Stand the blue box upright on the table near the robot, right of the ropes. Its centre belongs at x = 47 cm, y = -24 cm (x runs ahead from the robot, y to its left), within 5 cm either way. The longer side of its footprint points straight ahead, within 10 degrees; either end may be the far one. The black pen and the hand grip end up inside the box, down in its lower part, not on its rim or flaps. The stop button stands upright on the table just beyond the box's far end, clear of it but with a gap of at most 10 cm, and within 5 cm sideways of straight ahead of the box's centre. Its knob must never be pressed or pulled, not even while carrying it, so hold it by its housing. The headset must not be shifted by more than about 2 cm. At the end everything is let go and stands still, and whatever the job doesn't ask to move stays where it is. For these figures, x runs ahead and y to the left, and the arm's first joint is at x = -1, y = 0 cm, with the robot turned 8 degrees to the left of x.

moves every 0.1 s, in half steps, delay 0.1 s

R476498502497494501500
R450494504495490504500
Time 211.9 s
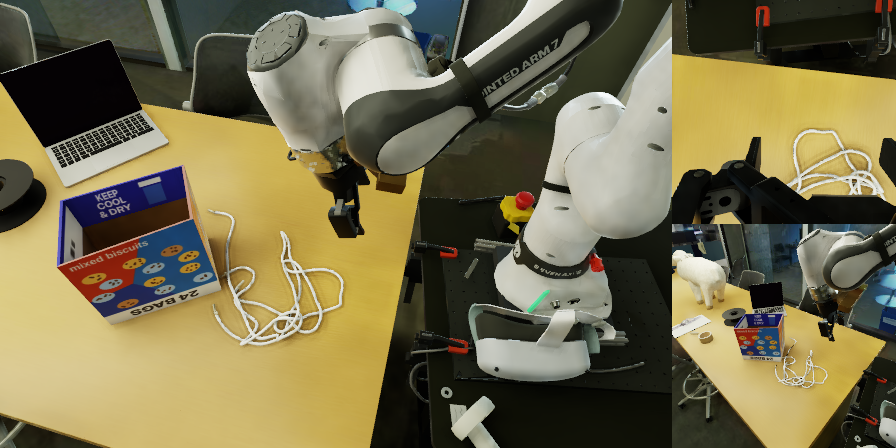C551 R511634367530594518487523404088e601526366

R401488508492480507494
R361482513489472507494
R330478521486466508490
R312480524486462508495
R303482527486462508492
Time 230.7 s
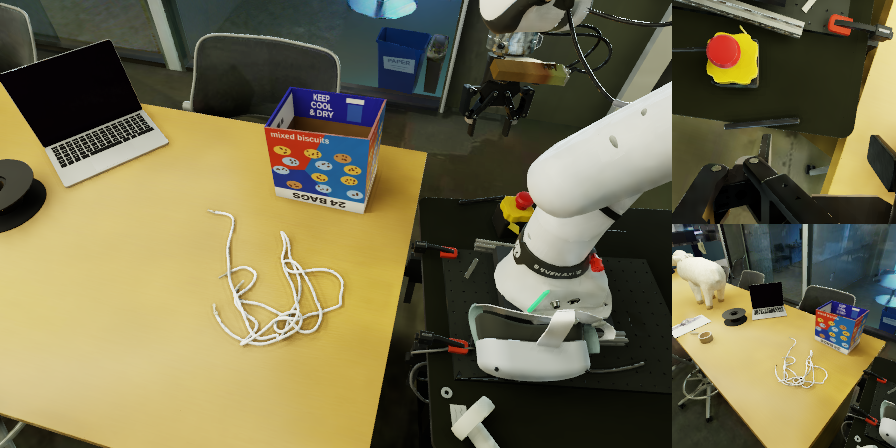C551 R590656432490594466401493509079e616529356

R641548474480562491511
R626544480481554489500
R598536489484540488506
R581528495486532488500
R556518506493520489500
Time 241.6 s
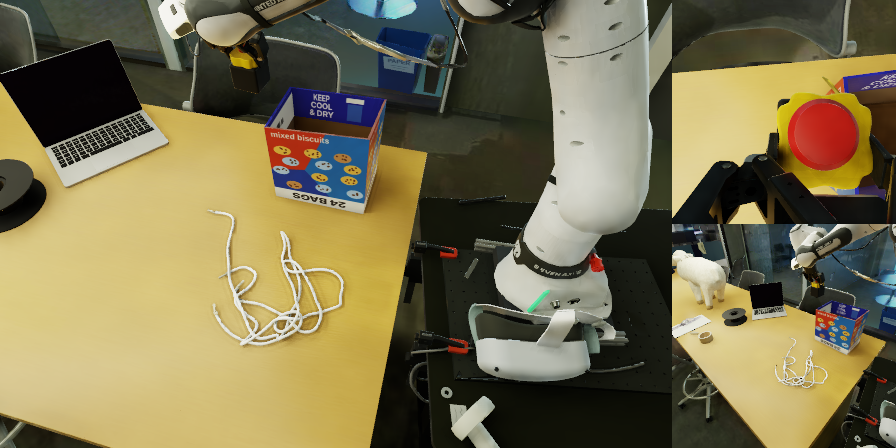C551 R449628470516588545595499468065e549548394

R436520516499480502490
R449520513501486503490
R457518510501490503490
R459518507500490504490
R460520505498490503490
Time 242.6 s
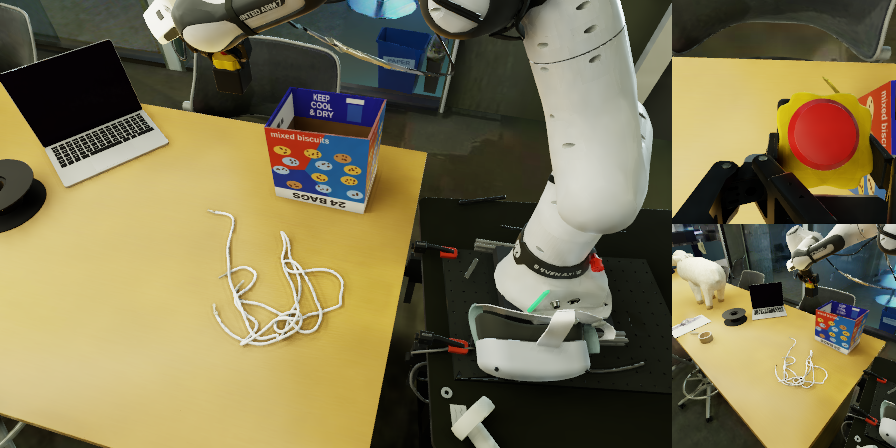C551 R441631472511589545597500476065e544554397

R504494498
R504496498
R506498497
R506500497
R506500497
R506500497
R506500497
R506500497
R506500497
R506500497
R506500497
R506498497
R506498497
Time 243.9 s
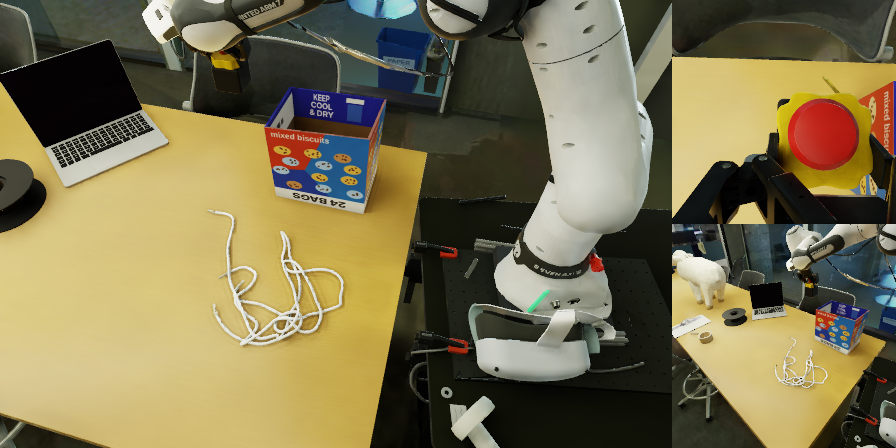C551 R441631472511589545597500476065e544554397

R504498498
hold
hold
hold
hold
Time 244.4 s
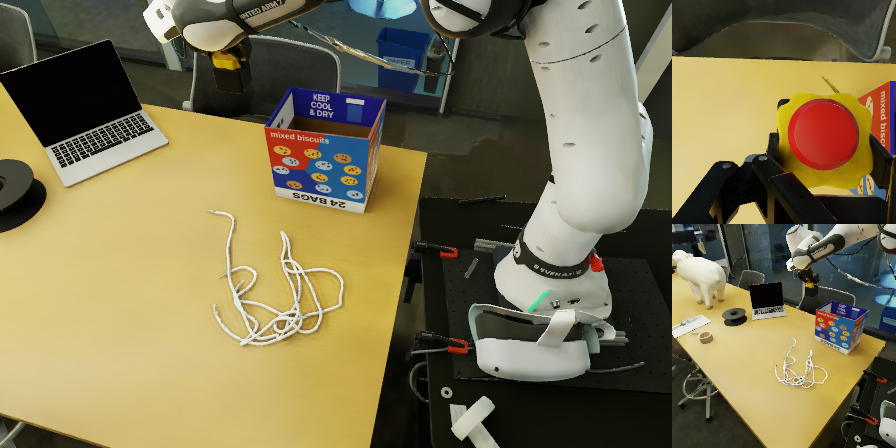C551 R442631471512589545597500476065e545554397

hold
R500526500
R500554500
R497596501
R495630504
R493654508
R491664511
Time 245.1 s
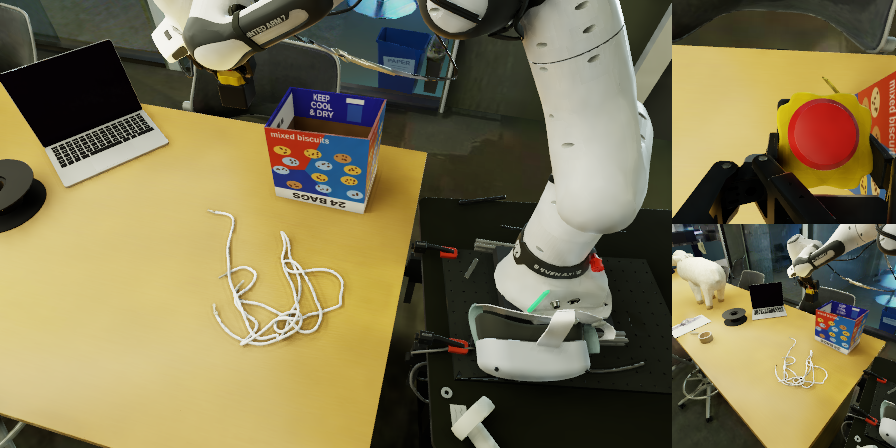C551 R443645470512589544597499477065e543556398

R490666513
R489662512505504503490
R488654514505504503490
R486648513505504503490
R486632513
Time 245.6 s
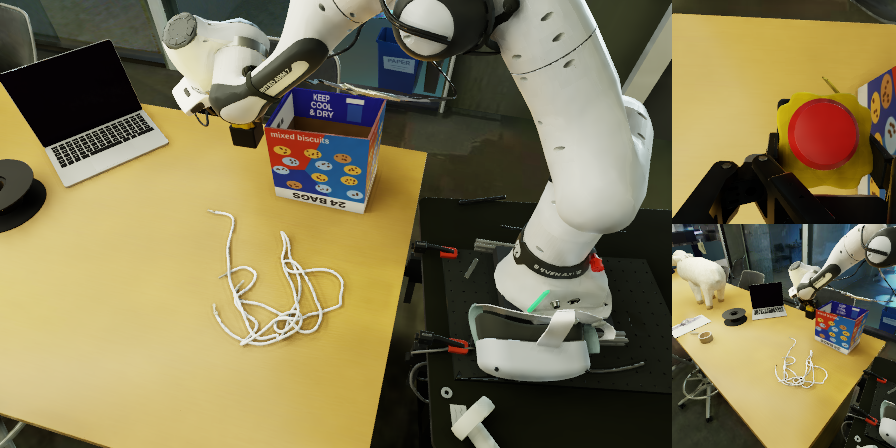C551 R444675470512589544597498476065e537565402

R483618513505502503490
R480596514505502503490
R477580517508502502490
R474560517508502502490
R473546519508502502490
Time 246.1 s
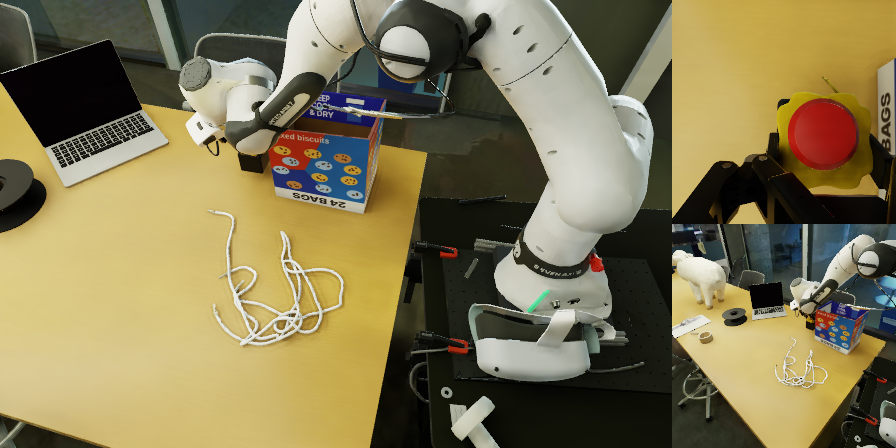C551 R446693469513590543597498476065e533574404

R474530517507502504490
R474518517507502504490
R476512518508502502490
R478510518508502502490
R479510516508502502490
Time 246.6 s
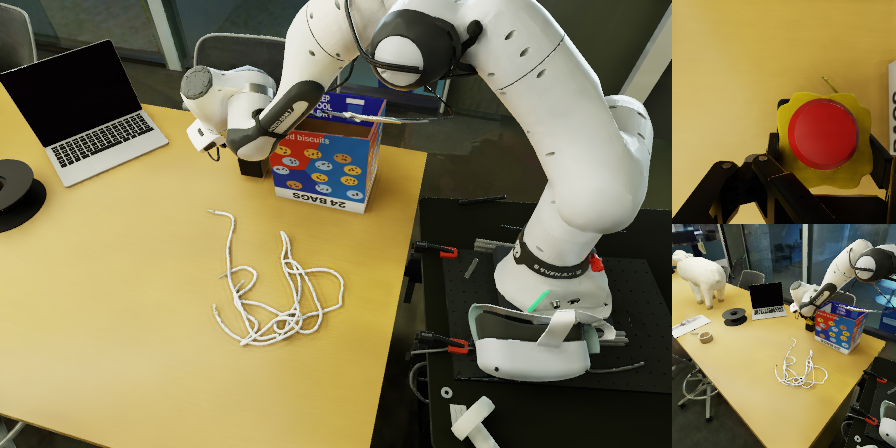C551 R444696470512589543597498476065e532577404

R482512515506502501490
R481510512506502501490
R485506510
R489502507
R495498504
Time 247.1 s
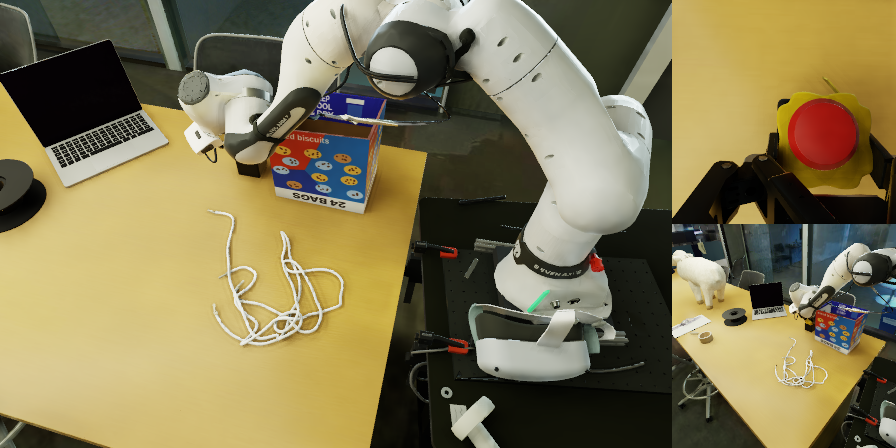C551 R442697471511588546597500476065e531579404

hold
R505498498
R508498498
R508498498
R508498498
R508498498
R506498497
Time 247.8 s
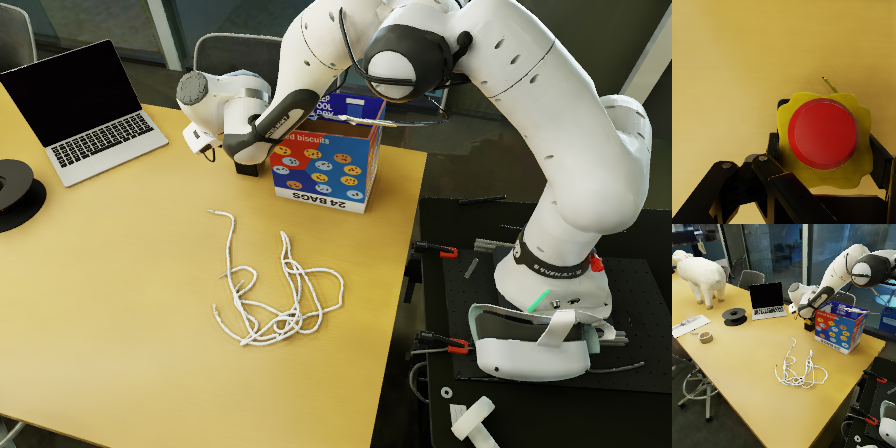C551 R442697472512588546597500475065e530580404

R505498498
R504498498
R504498498
R504498498
R504498498
R504498498
R504498498
R504498498
R504498498497500501524
R504498498497500501524
R502498497497500501524
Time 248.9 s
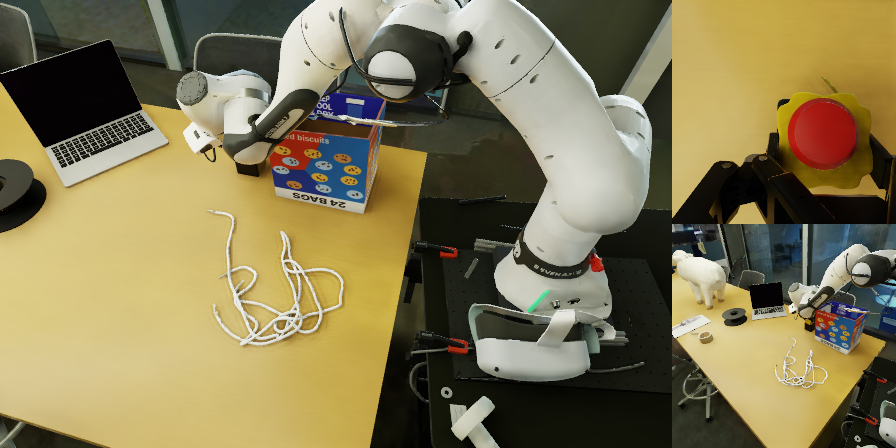C551 R442697472512588546597500475077e530580404

R502500497497500501516
R501504494498500499506
R501506494
R500506496
R499504497
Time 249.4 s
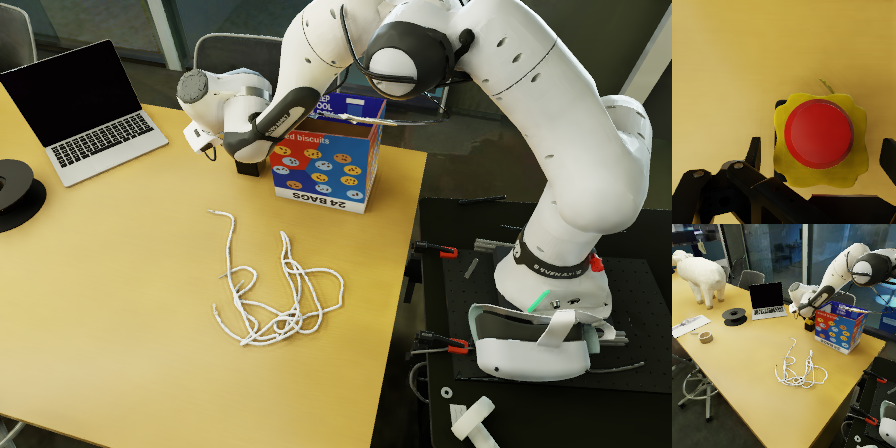C551 R442697472512588546597500475089e531579404

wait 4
R493478489
R489456478
R482410455
R479372435
R481344420
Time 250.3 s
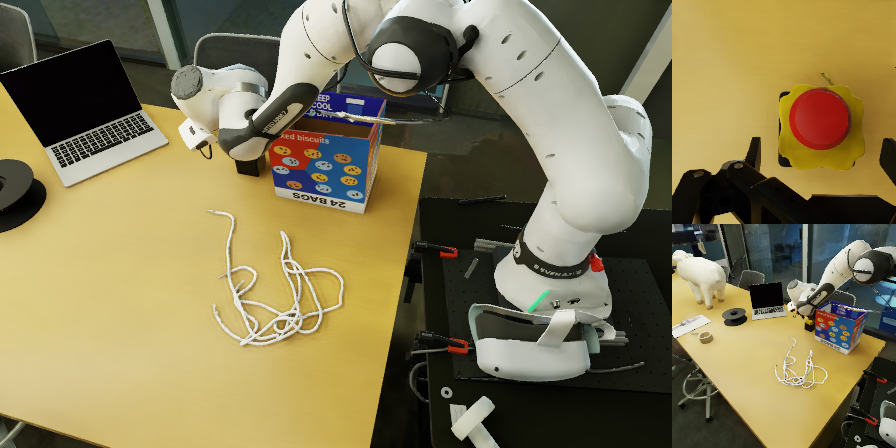C551 R439685466512588546597500475089e533573400

R487332410
R508334405500502500500
R525340406501506498500
R560358405501512498481
R586372404501520498481
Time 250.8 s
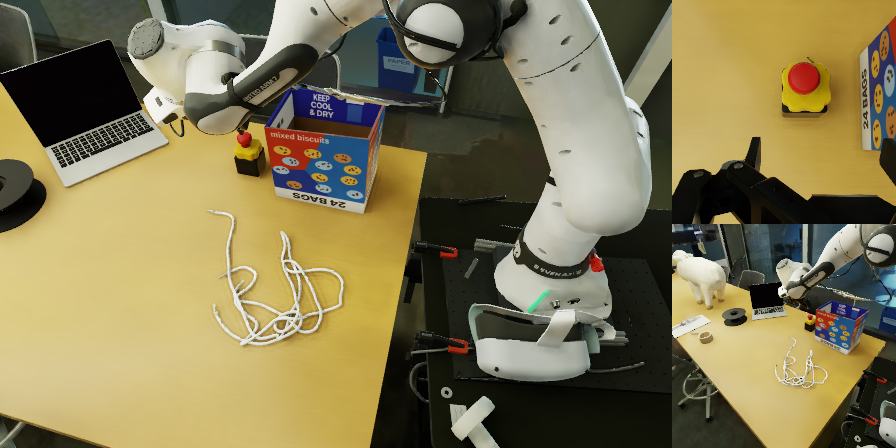C551 R438657451513588546596500473086e539558393

R622396410501528498471
R649414416503532499482
R673440430504534498484
R688458441504536500493
R697478453504536500495
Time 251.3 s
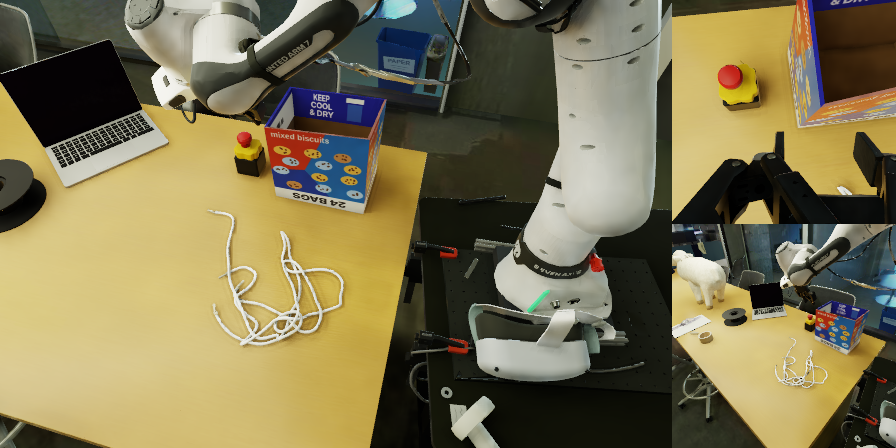C551 R461641436524587544590497456051e555541384

R700492464504536500500
R702500472503536502500
R702506481505536503500
R699506482504536505500
R696508482504534505500
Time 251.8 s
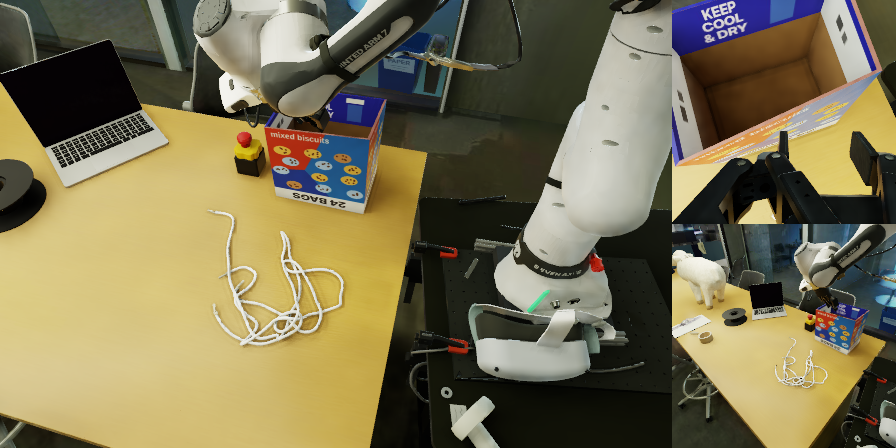C551 R496641431537584540578495438051e575530378

R691512479503534506500
R686518479505534507500
R680536478505536507494
R672552476504536509494
R659576475504536509489
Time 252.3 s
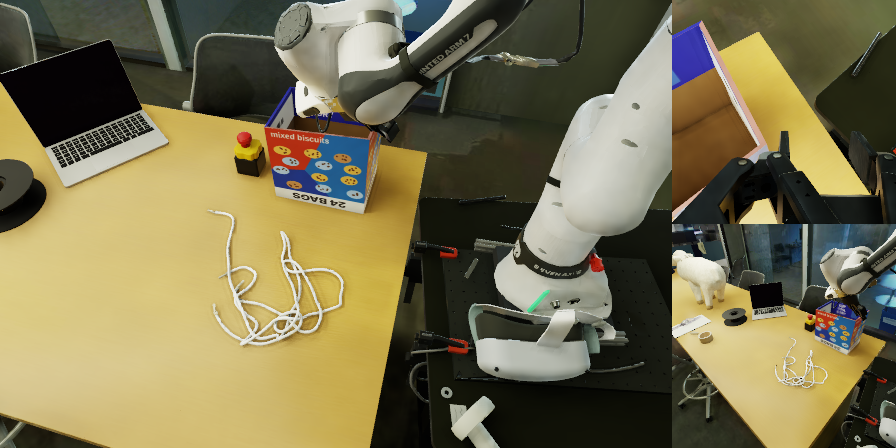C551 R535647427548581533561495421044e595526372

R646596477504534509494
R628608481506532510488
R612612485507530508494
R590600491507526508491
R571590496507522508500
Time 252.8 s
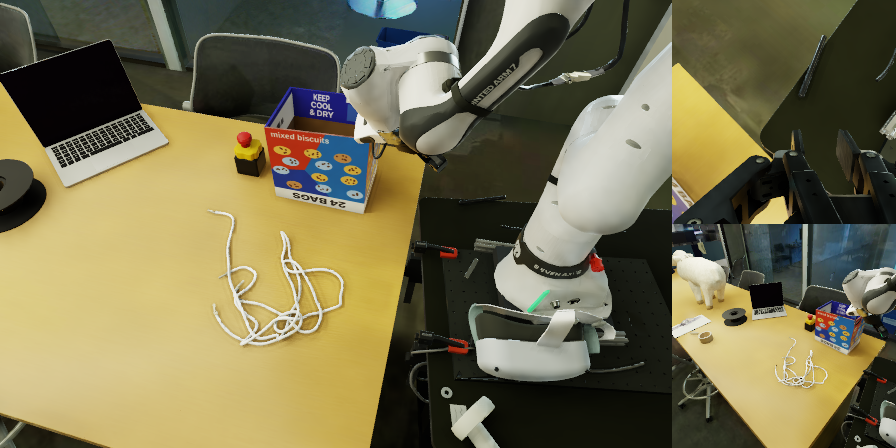C551 R560666422553581524545497411030e600526371

R547572502505516507494
R532558504504514505500
R514538508504508505500
R500524512503506506500
R492516514503502506500
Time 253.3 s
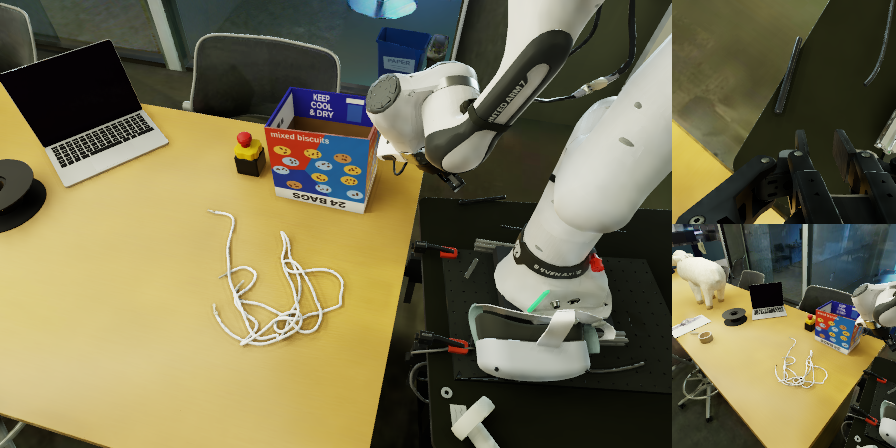C551 R567673420555581522539498408026e598526373

R489512515503502506500
R489510515503502506500
R488510514503502506500
R491510511
R493506508
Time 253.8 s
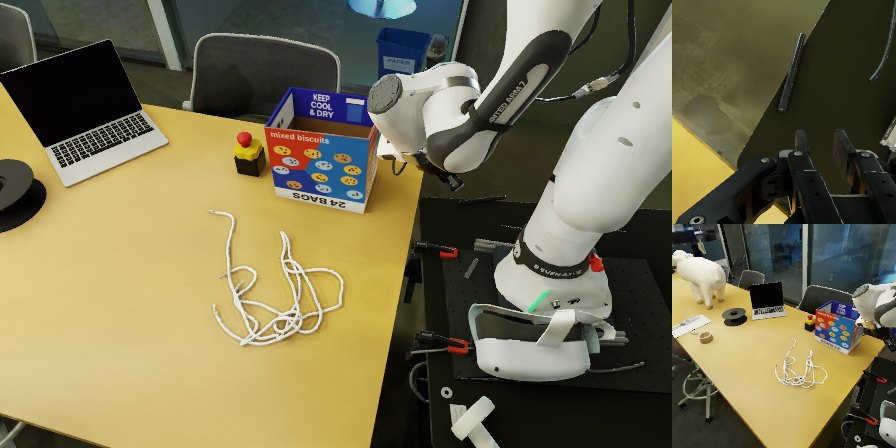C551 R566674422553582522539500408026e597526373

R495504504
R495500504
R496498502
R495498504
R498498503
R498498503
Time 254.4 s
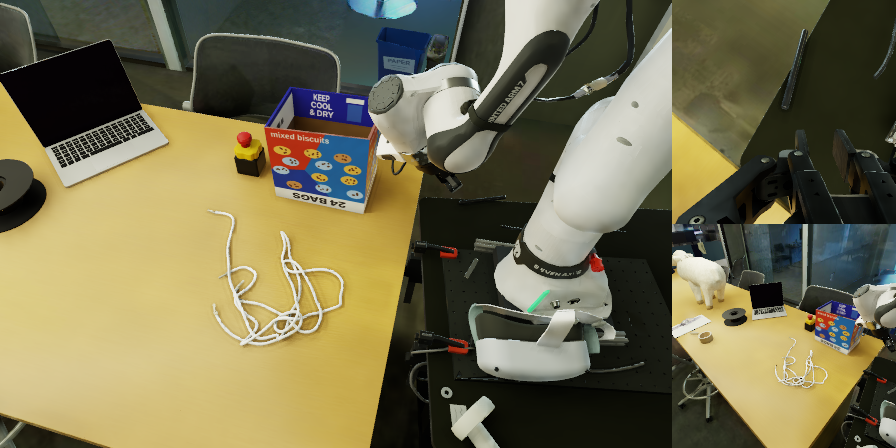C551 R566675422553582522538501408026e596526374

hold
hold
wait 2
R518516513503500490500
R535534524505500482500
R556556539510500471500
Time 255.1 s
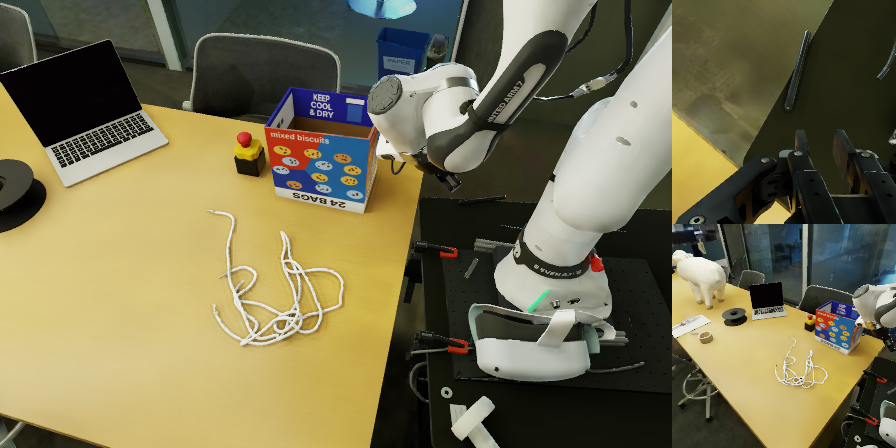C551 R568676425556579525539501408026e590528378

R567576547511502465500
R565584548511502465500
R558586544511502465500
R544586536509502473500
R533584530508502477500
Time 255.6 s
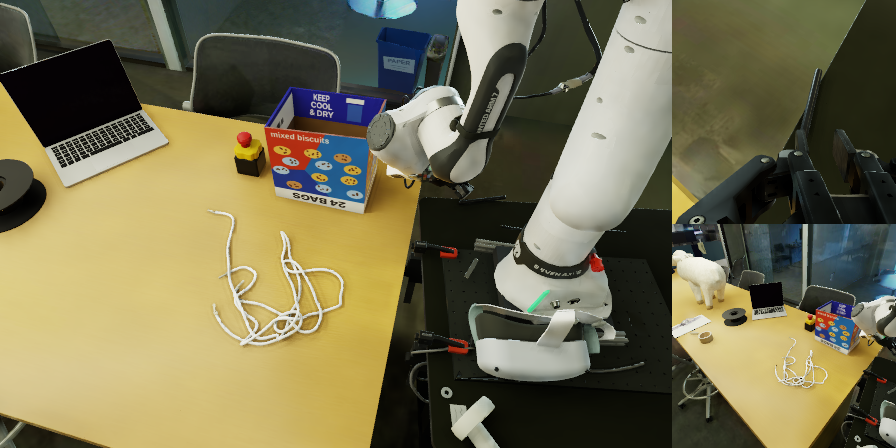C551 R580690432569566529539500408026e572535391

R520578521506502485500
R511574513505502491500
R502560508
R498548503
R496528502
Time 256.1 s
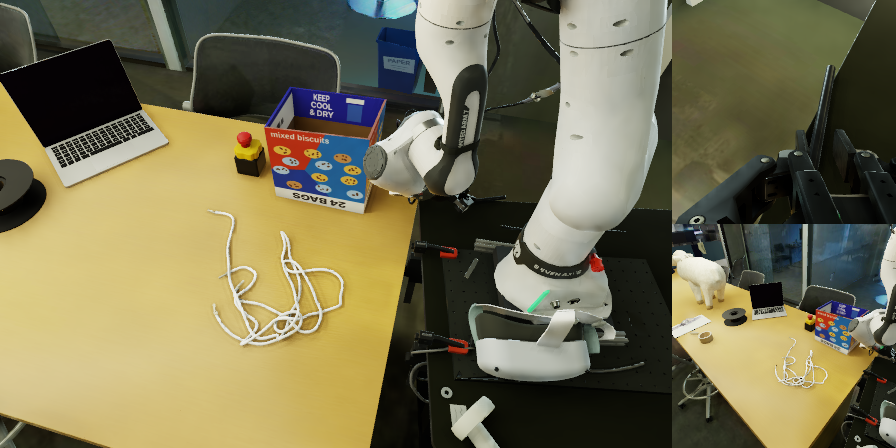C551 R583700435573561530538500408026e559544400

R496514500
R494506499
R494502499
R493500496
R495500497
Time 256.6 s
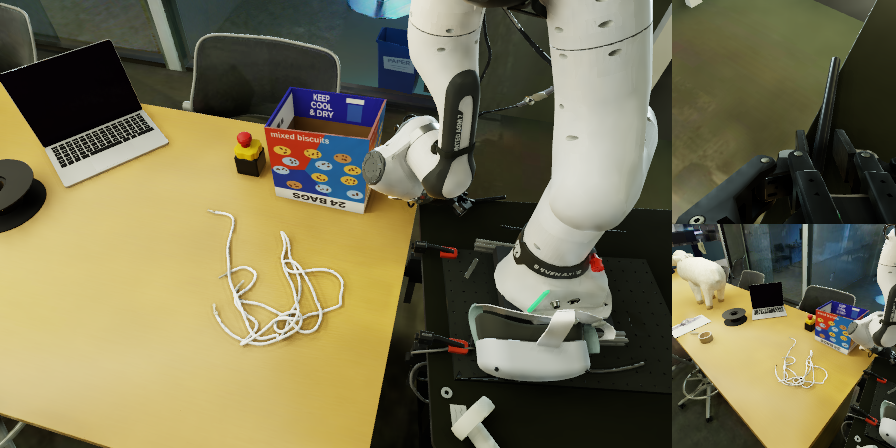C551 R583702435574561530538500408026e556546402

R495500497
R498498496
R499498497
R499496497
R499496497
R499496497
R499496497
R501496498
R501496498
R501496498
R503496499
R503496499
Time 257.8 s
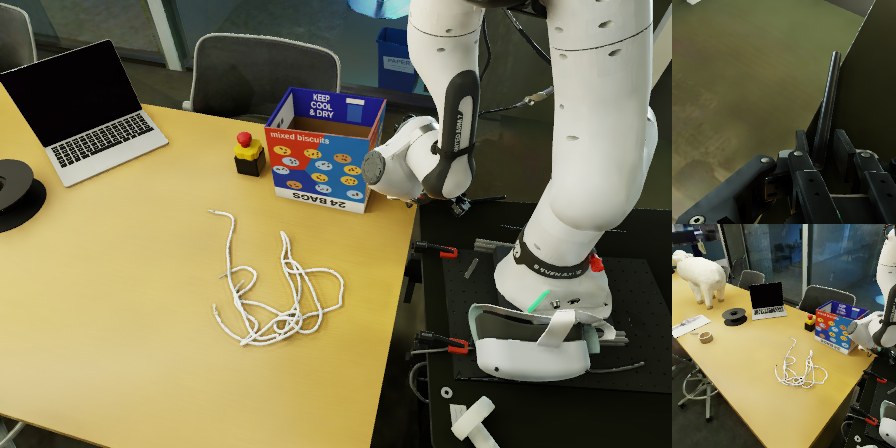C551 R582703435573561530538500408026e556546402

R501496498
hold
hold
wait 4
R500502500498500499495
R500502500498500499495
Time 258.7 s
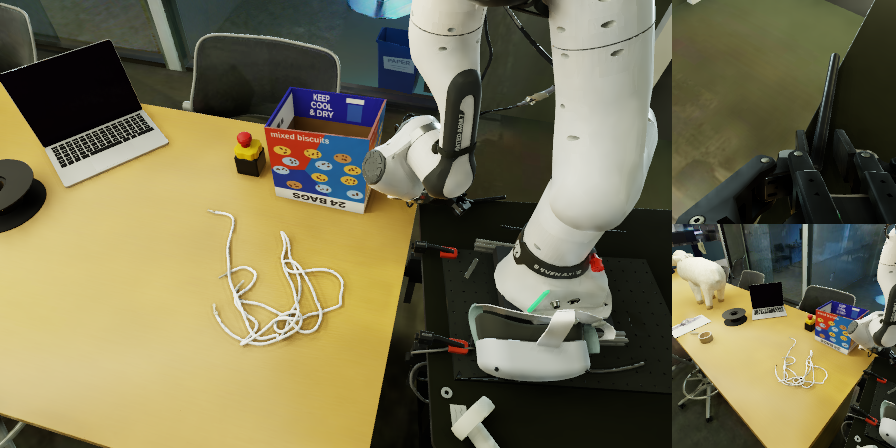C551 R582702435573561531538501408025e557546402

R500504500498500499492
R500504500498500499495
R500504500498500499479
R500504500498500499484
R500504500498500499485
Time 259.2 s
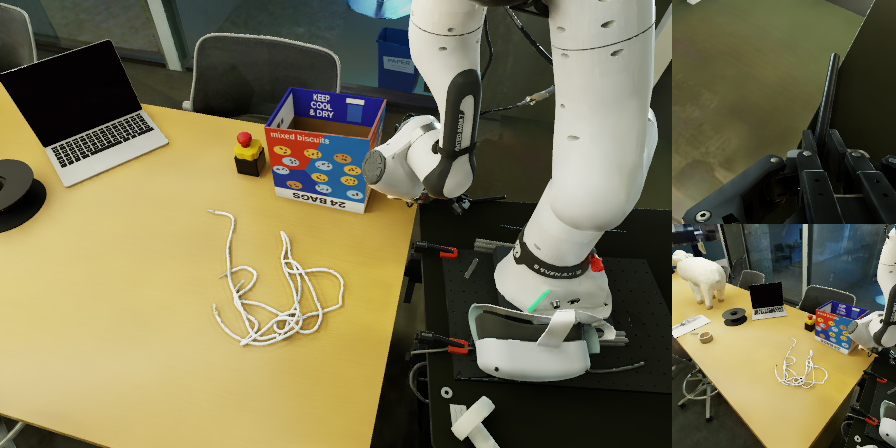C551 R582702435573561531538501408010e557546402

R500506500498500499491
R500506500498500499491
R500506500498500499491
R500506500
R500506500
R500506500
R500506500
R500506500
R500506500
R500504500
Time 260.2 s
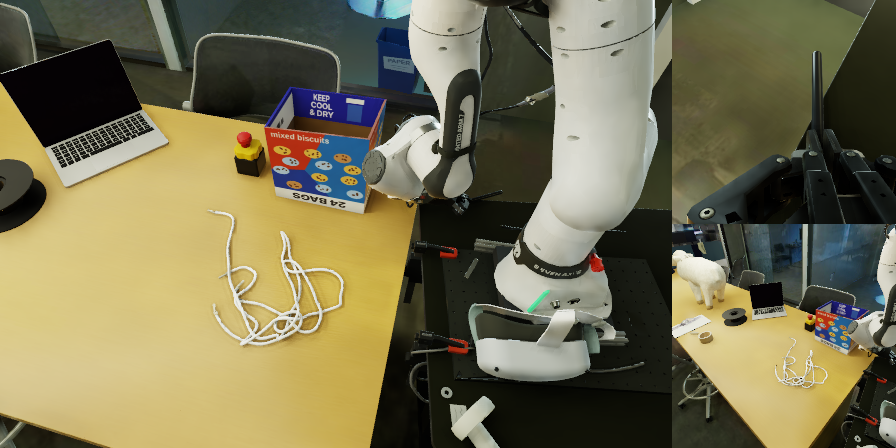C551 R582702435573561531539500408009e560544401

R500504500
R500504500
R500504500
R500504500
R500504500
R500476500496500507491
R500448500494500515491
R496392500489502528491
R494338499487504539491
R475300500489508544491
R460280498494512547491
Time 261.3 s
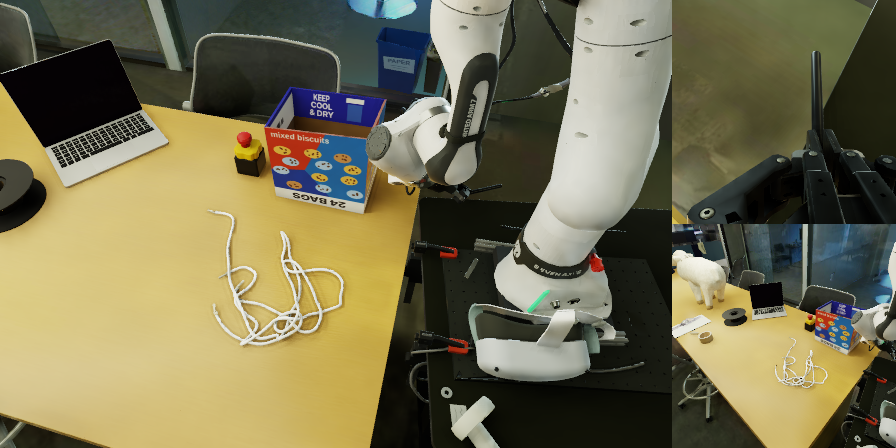C551 R581690436567571523536495407009e573536393

R433276505499516546491
R415280507504520541491
R413296504503522536491
R412312501499524530491
R399330507499526527491
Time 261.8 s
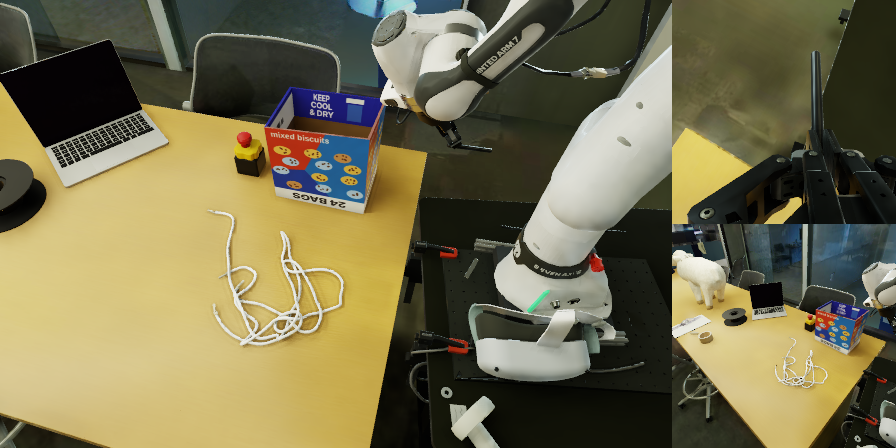C551 R562651440547587513521503402009e605526371

R387344517498526524491
R370368527496528523491
R354390535494528522491
R340422543494530519491
R329450550493532517491
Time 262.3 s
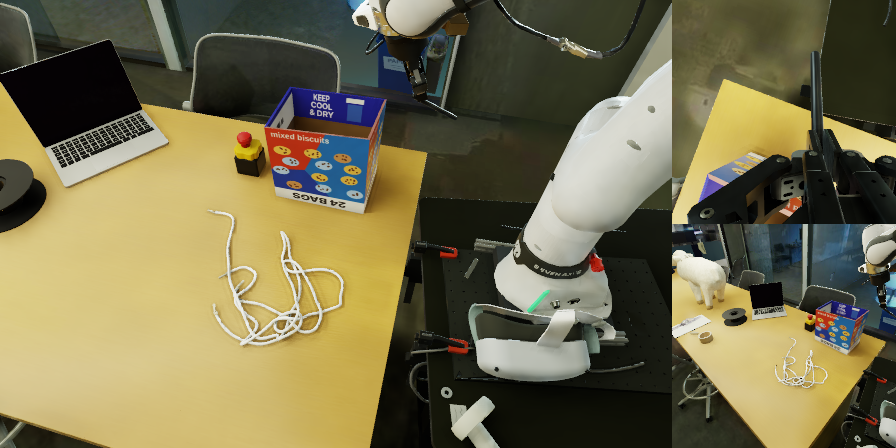C551 R539630446531595506506505400009e605527371

R327472554495532513491
R328486556496532511491
R345492550497530510491
R362492546497526510491
R392490536498522508491
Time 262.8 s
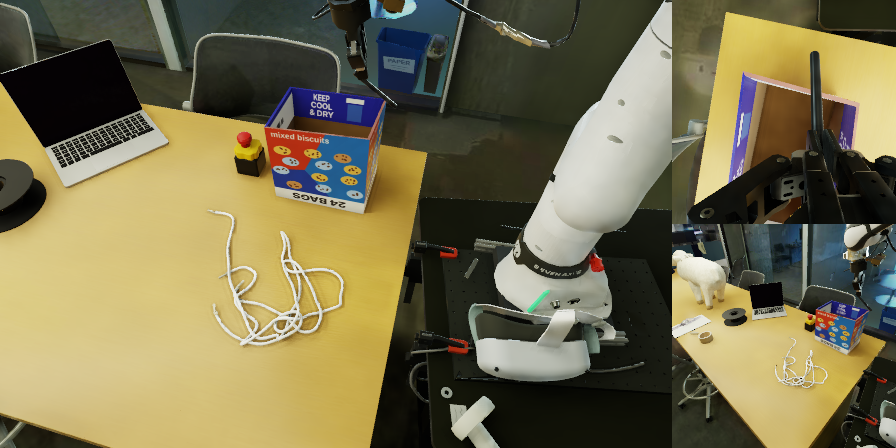C551 R510628455520598499490501401009e587528382

R416486526499518506491
R448484514501514503491
R470482504500510500491
R487482495500508500491
R494482490498508499491
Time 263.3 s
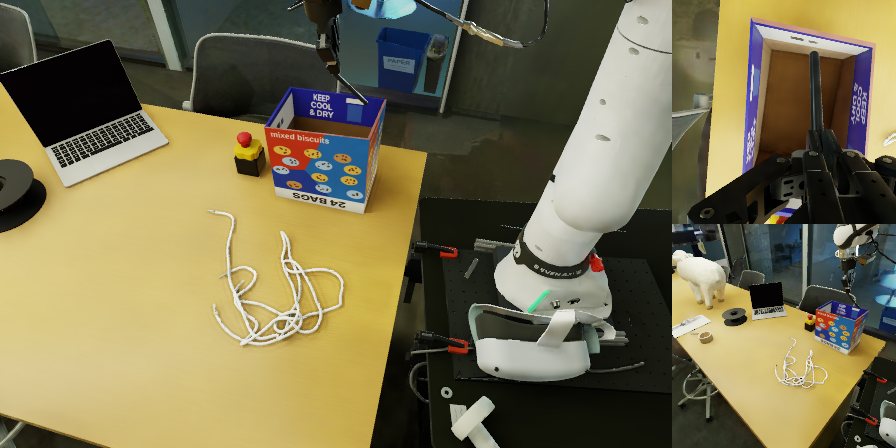C551 R499628460516599498485500401009e578531387

R497484489499506497491
R500484488499506497491
R500486488
R500490491
R501494494
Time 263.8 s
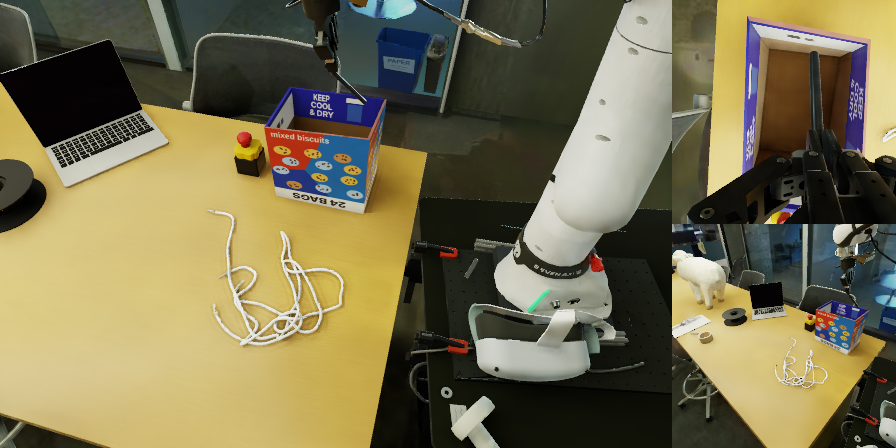C551 R499626459517598497482500402009e578531387

R502498497
hold
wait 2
R493522501
R484544500
R471578502
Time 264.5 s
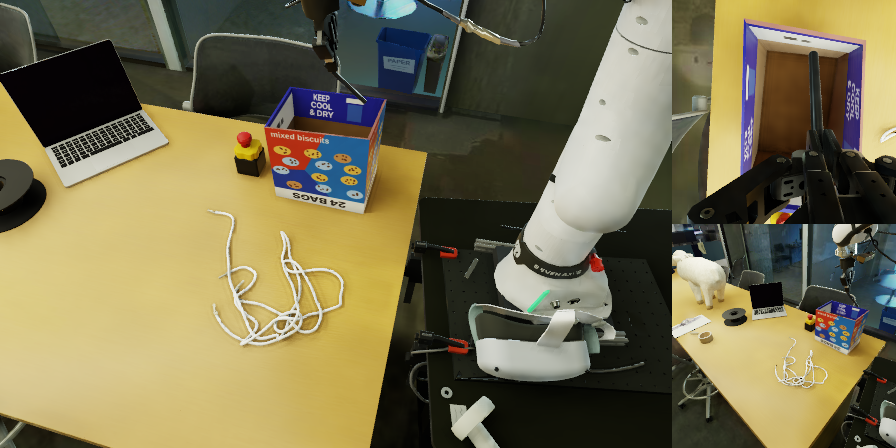C551 R498628458518598496482499402009e575532388

R459606507
R458626509
R463636509
R473634508
R481628505
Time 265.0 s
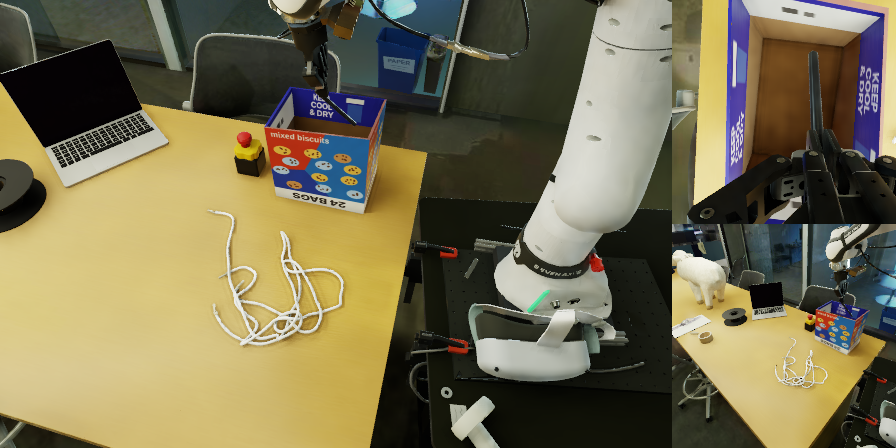C551 R493647459519598496482499402009e568536392

R489624503
R494622503
R496622502
R499622502
R499620502
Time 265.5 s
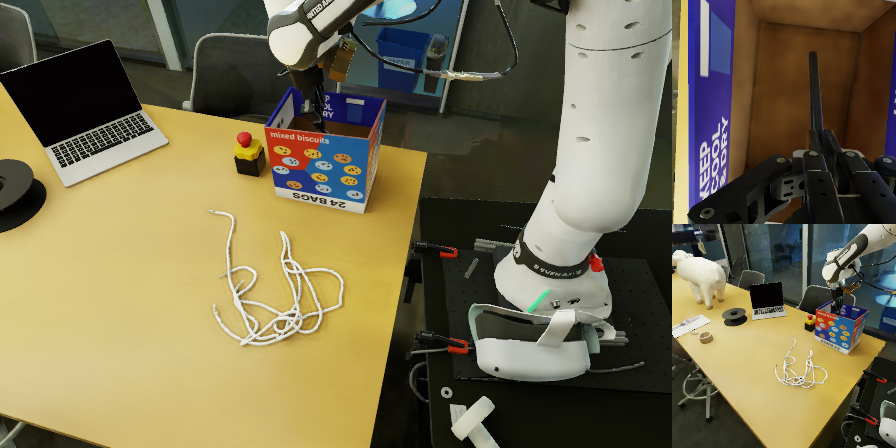C551 R491671459519598496482499402009e558543398

R499618502
R498604503
R500592504
R500570504
R497552505502500505492
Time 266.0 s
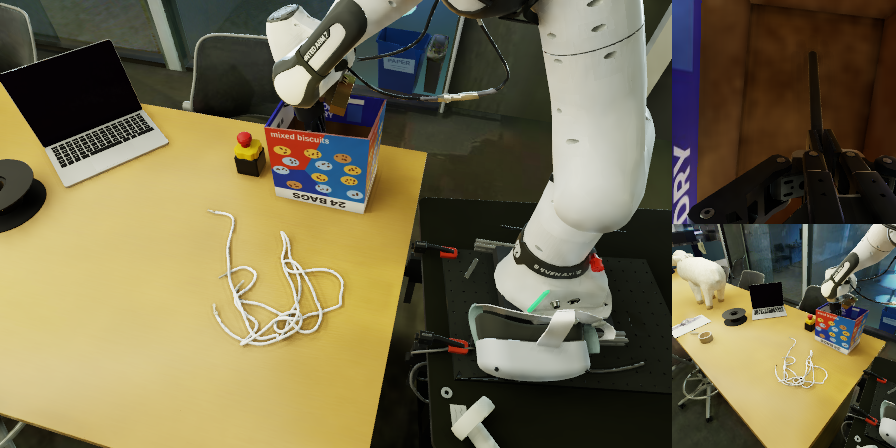C551 R492688459520598496482500402009e552549401

R497532505502500505491
R494516506502500505491
R494508506502500505491
R494506506502500505491
R494506506502500505492
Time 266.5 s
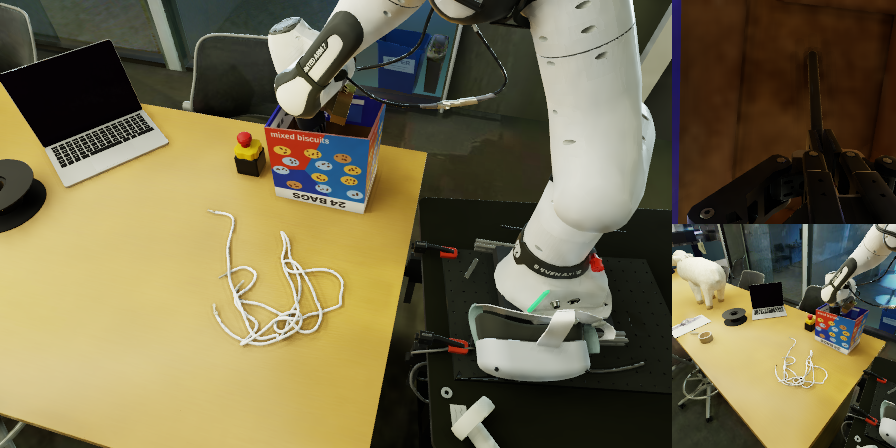C551 R492691458519598496482500402009e550551402

R496506507502500505492
R497506505
R501506503
R503504499
R502502497
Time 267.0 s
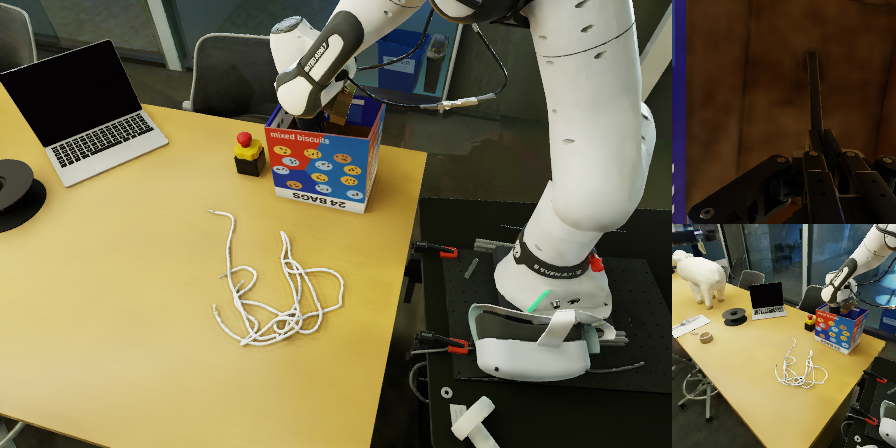C551 R491691460518598497482500402009e551551403

R502500497
R504500498
R504498498
R504498498
hold
R503496499
R503496499
R503496499
R503496499
R503496499
R503496499
R502496501
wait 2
